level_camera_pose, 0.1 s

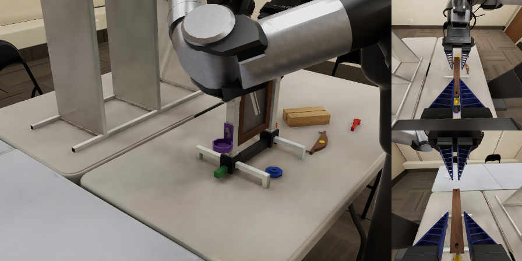R 170 293 1094, -59 46 -67, -75 -1 66, 38. L 121 237 1039, 55 54 63, 76 -2 -65, 13. Camera 640, 0 45 89, 100 0 0
R543573523441546433425499566038 L530559510555554563576498435013

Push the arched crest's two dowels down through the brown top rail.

R543573525441546434425499566039
